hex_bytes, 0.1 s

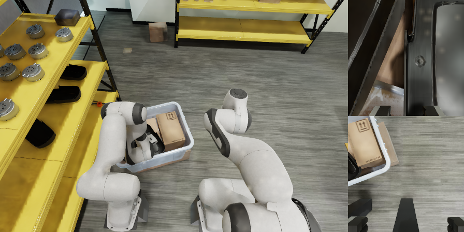R 269 845 475, 1 100 -1, 100 -1 -5, 78. L -189 1319 556, -1 99 12, 81 -6 58, 30. Camera 1559, 2 84 55, 100 -2 0

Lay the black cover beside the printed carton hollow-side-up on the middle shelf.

8008008008008008000008017FD8188008008009E3
